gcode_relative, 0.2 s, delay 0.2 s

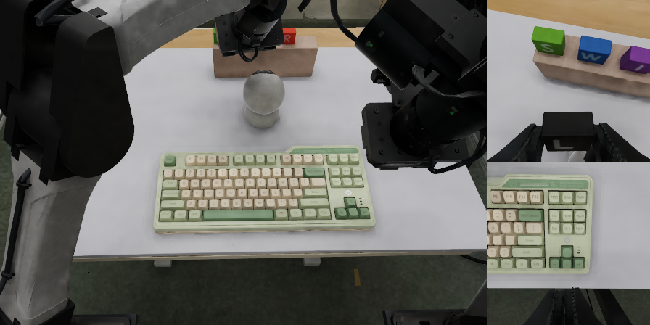R 202 -154 181, 31 0 -95, 1 -100 0, 0. L 465 28 149, 59 14 -79, 21 -98 -2, 29. Camera -47 36 550, 54 -2 -84, -2 -100 1

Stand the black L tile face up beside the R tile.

T2 G91 G1 X13.2 Y-24.5 Z6.1 A0.4 B-4.9 C-1.5 S19.2
